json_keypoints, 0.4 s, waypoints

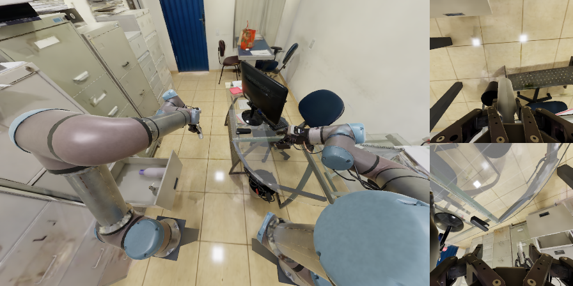R 516 -218 226, 38 67 -64, -87 50 0, 87. L 626 250 127, 0 -42 -91, 100 0 0, 36. Camera 57 26 771, 58 12 -80, 13 -99 -5
{"right": {"points": [470.0, -298.0, 303.4, 562.1, -244.6, 226.5, 469.4, -191.6, 226.4]}, "left": {"points": [625.7, 300.4, 235.5, 653.9, 250.0, 126.6, 597.4, 249.7, 126.7]}}

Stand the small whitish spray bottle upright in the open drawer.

{"right": {"points": [470.1, -298.0, 303.5, 562.4, -244.7, 226.5, 469.1, -191.4, 226.5]}, "left": {"points": [548.8, 475.5, 216.7, 572.7, 429.9, 107.9, 553.6, 424.1, 108.0]}}
